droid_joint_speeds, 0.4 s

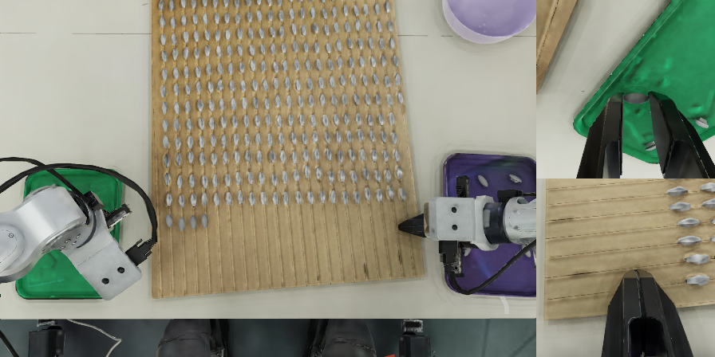R joints -26 -61 27 20 22 -15 74, 244 -180 17, 3 72 -69, 100 -1 3, 0. L joints -57 85 -66 -20 18 -10 -68, 232 219 30, 5 5 -100, -61 79 1, 17. Camera 146 12 721, 22 -1 -98, 2 -100 1

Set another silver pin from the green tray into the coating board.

[0.00, 0.00, 0.00, 0.00, 0.00, 0.00, 0.00, 1.00, -0.09, -0.27, 0.10, 0.19, -0.56, 0.43, -0.22, 0.95]
